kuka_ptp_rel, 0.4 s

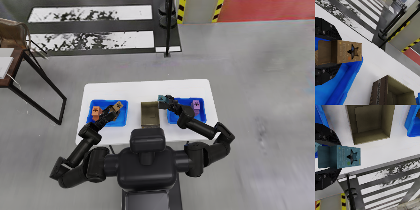R joints -34 -53 51 -130 9 59 28, 521 -148 211, 69 28 -67, 72 -22 66, 50. L joints 10 52 -10 -123 -1 31 -17, 489 261 157, 77 -30 -56, -62 -54 -57, 50. Camera -140 -38 1397, 46 -3 -89, -5 -100 1

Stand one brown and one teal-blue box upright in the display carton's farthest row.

R: PTP_REL {A1 -14.43, A2 1.39, A3 18.35, A4 1.44, A5 14.95, A6 1.33, A7 11.61}
R: GRIP(45.7)
L: PTP_REL {A1 -4.16, A2 4.55, A3 -6.81, A4 -1.18, A5 -8.54, A6 0.39, A7 -1.48}
L: GRIP(45.1)
